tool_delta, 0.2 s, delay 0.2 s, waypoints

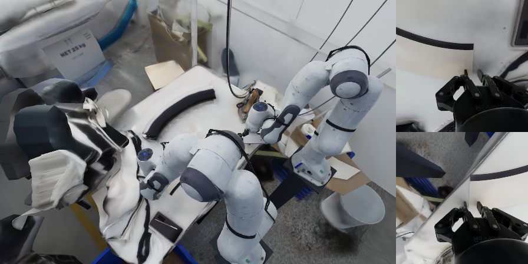R 299 1123 676, -1 100 0, -100 -1 0, 35. L -214 1125 397, 4 100 -5, -56 -2 -83, 35. Camera 1139, 0 83 56, 100 0 0

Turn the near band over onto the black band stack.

R498502504501500499499 L497496506502498497499
